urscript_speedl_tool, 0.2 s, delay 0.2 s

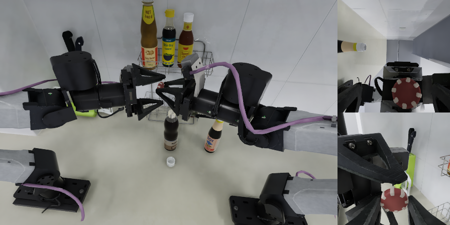R -3 246 345, -88 3 47, 47 1 88, 27. L -16 253 347, 96 5 28, 4 -100 3, 74. Camera 548, 2 69 73, 100 -4 0

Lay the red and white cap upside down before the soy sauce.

speedl(in_tool([0.006, 0.000, -0.001, 0.00, 0.01, -0.01]), a=5) # right
rq_move(228) # right
speedl(in_tool([0.000, 0.004, 0.003, -0.02, 0.01, 0.02]), a=5) # left
rq_move(214) # left
